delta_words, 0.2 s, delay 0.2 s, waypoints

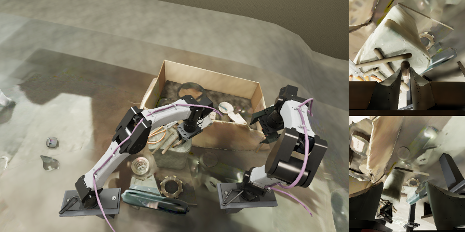R 362 774 440, 5 98 19, 32 16 -93, 86. L 41 860 445, 3 100 2, 53 0 -85, 17. Camera 1133, 0 83 56, 100 0 0

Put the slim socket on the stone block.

R right 0 tipaway 0 open 1 L right 2 down 9 near 2 tipaway 0 close 17
